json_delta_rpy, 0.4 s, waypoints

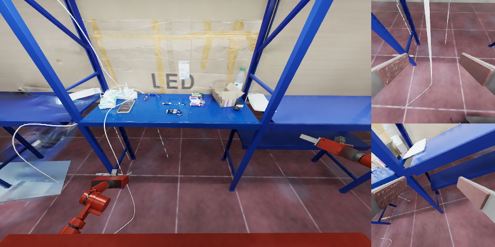R 543 -625 16, 91 2 -42, -13 -93 -34, 94. L 546 402 -294, 73 1 -68, 2 -100 1, 94. Base. Head 0 38. Camera 107 2 462, 79 -1 -62, 0 -100 0

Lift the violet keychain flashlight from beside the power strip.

{"right": {"position": {"x": -21.1, "y": 45.5, "z": 91.1}, "rotation": {"roll": 8.2, "pitch": 0.4, "yaw": 4.6}}, "left": {"position": {"x": 0.2, "y": -0.1, "z": 0.3}, "rotation": {"roll": 0.0, "pitch": 0.0, "yaw": -0.1}}}
